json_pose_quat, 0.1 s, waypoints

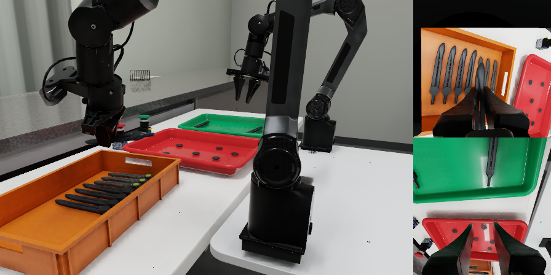R 224 -247 138, 15 21 -97, -99 9 -13, 28. L 330 271 126, 29 -28 -91, 23 -91 35, 12. Camera -89 745 293, 39 -88 -27, -91 -41 0
{"right": {"position": [0.224, -0.247, 0.138], "rotation": [0.128, -0.676, 0.726, 0.028], "gripper": 0.028}, "left": {"position": [0.330, 0.271, 0.126], "rotation": [0.164, 0.968, 0.141, 0.128], "gripper": 0.012}}

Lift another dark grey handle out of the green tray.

{"right": {"position": [0.222, -0.285, 0.108], "rotation": [0.043, -0.667, 0.743, -0.018]}, "left": {"position": [0.347, 0.318, 0.111], "rotation": [0.080, 0.974, 0.105, 0.185], "gripper": 0.000}}
